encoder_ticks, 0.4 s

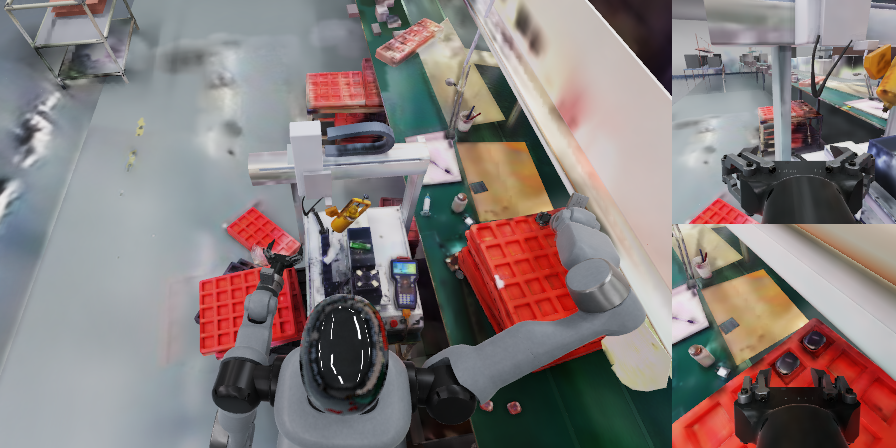R joints -100 -43 19 76 148 -22 3, 576 -671 308, 55 -27 -79, -44 -90 0, 56. L joints 85 -78 -34 -117 -11 25 5, 541 215 180, 95 -16 -26, -16 -99 0, 102. Camera -153 1 1407, 53 3 -85, 4 -100 -1
906,1560,2266,2909,3726,1797,2085,56,3018,1164,1661,722,1923,2337,2108,102

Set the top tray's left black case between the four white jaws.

831,1558,2308,2854,3735,1799,2074,47,3018,1164,1661,722,1923,2337,2108,102
